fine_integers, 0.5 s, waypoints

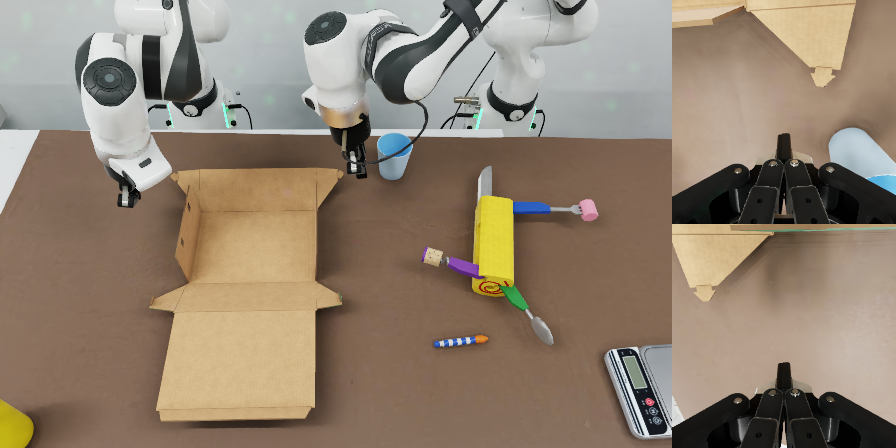R 415 -432 105, -19 -23 -95, 98 2 -20, 0. L 343 12 93, -1 20 -98, -100 4 2, 0. Camera 1064 -33 896, -59 -1 -81, -1 100 0
41550,-43211,10461,21254,22325,-4779,30,34324,1195,9302,-20785,21614,2277,0

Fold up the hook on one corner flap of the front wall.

32181,-43230,8704,21075,23365,-4991,0,30951,447,5709,-20474,22003,1883,0
